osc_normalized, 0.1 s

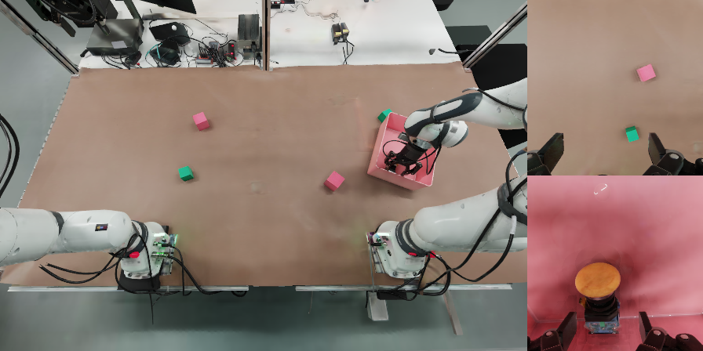R 287 -588 31, -42 21 -88, -44 -90 0, 66. L 503 491 555, 6 2 -100, 7 -100 -1, 85. Camera -52 20 935, 35 1 -94, 0 -100 -1

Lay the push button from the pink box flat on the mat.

[0.000, 0.000, 0.000, 0.000, 0.000, 0.000, -0.57, 0.000, 0.000, 0.000, 0.000, 0.000, 0.000, -0.99]
